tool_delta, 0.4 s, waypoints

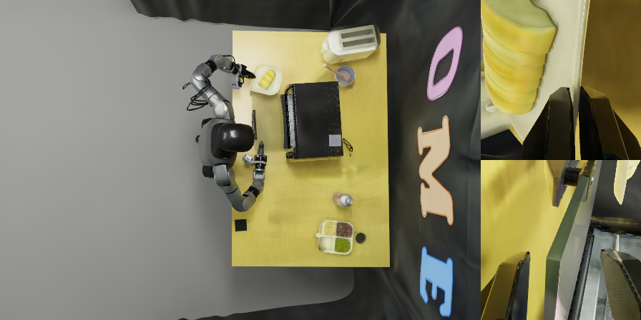R 152 1945 109, 8 26 96, 3 -96 26, 35. L 109 1912 440, 80 56 -20, -55 83 13, 4. Camera 1988, 2 100 2, 100 -2 0

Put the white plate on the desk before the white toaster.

R500500500500500500499 L435514546501477484496
